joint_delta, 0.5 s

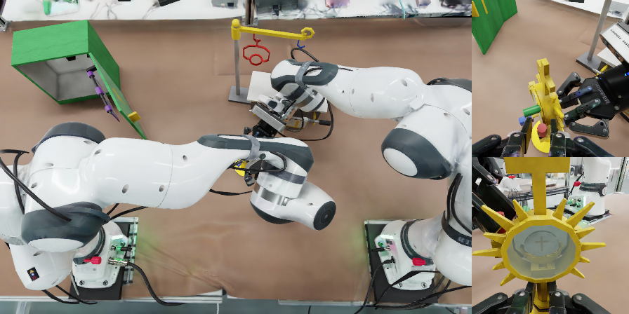R joints 48 37 -10 -106 72 98 -144, 282 11 112, -71 59 -37, 64 77 0, 17. L joints -61 28 -24 -100 47 96 -139, 234 -10 192, 58 40 -70, 57 -82 0, 22. Camera -38 26 1051, 32 2 -95, 0 -100 -2

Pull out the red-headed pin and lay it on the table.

R500500500500500500500483 L502500499501499501502478
